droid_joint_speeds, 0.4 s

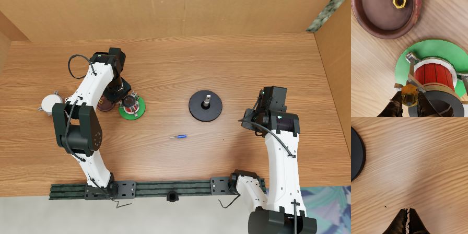R joints -12 64 55 -63 2 7, 223 -304 174, 31 -10 -95, -34 -94 -1, 0. L joints -7 116 93 -71 -6 -52, 364 217 99, -7 12 -99, 69 -71 -13, 16. Camera 4 -19 907, 32 0 -95, -3 -100 -1

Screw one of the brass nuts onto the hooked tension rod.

[0.00, 0.00, 0.00, 0.00, 0.00, 0.00, 1.00, -0.01, -0.01, -0.02, 0.00, -0.01, 1.90, 1.00]
